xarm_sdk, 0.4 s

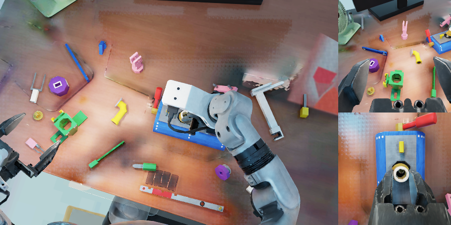R 302 20 67, 0 49 -87, 100 -3 -2, 20. L 173 280 178, 89 -35 -28, -37 -93 0, 84. Camera 97 3 961, 22 6 -97, 26 -96 0
right.set_servo_cartesian([302.2, 20.4, 67.2, -178.8, -29.5, 87.6])
right.set_gripper_position(201)
left.set_servo_cartesian([172.8, 280.4, 177.7, 179.1, -73.6, -20.7])
left.set_gripper_position(850)

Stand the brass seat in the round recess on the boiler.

right.set_servo_cartesian([303.6, 21.6, 66.2, -179.9, -29.6, 88.4])
right.set_gripper_position(0)
left.set_servo_cartesian([172.7, 280.4, 177.8, 179.2, -73.6, -20.8])
